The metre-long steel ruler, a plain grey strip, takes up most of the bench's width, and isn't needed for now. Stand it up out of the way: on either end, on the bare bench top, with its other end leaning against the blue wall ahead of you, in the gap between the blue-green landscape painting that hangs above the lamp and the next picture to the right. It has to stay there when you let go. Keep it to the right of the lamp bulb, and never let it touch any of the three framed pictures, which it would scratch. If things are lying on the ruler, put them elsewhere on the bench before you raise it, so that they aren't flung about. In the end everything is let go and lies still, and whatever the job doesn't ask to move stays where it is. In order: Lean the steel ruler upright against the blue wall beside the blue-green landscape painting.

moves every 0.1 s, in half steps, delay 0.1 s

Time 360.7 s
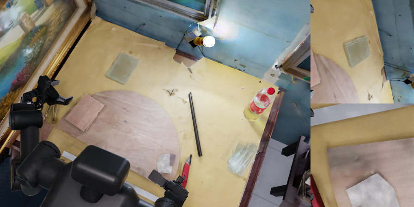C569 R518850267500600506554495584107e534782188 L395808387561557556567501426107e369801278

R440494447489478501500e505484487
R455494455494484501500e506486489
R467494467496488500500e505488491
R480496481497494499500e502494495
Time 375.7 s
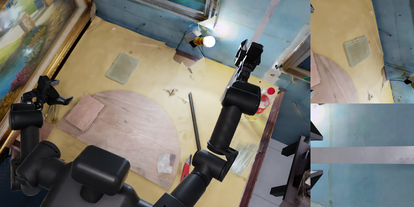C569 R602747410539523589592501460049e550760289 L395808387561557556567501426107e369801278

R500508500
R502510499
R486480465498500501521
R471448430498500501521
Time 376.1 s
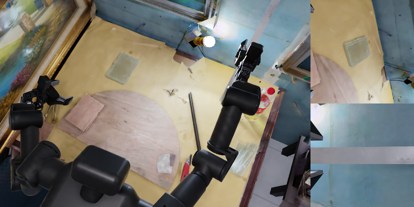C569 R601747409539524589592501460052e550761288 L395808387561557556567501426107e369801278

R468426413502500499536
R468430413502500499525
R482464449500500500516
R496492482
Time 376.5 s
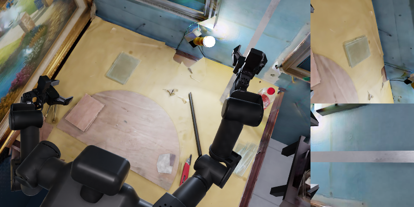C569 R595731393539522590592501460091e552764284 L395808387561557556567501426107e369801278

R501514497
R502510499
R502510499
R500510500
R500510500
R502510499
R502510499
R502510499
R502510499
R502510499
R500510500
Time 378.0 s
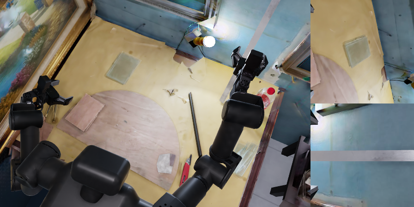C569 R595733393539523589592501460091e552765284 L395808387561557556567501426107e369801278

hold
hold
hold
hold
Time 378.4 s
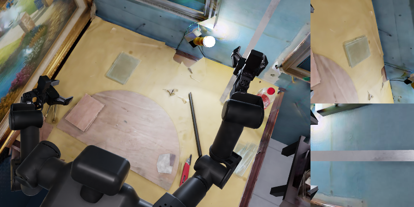C569 R595733393539523589592501460091e552765284 L395808387561557556567501426107e369801278

hold
hold
hold
hold
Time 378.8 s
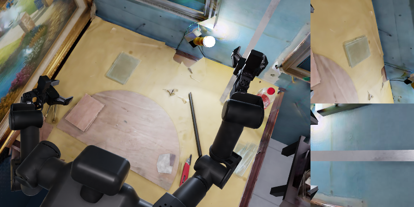C569 R595733393539524589592501460091e552765284 L395808387561557556567501426107e369801278

hold
hold
hold
hold
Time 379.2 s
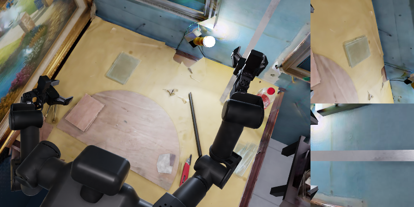C569 R595733393539524589592501460091e552765284 L395808387561557556567501426107e369801278

done
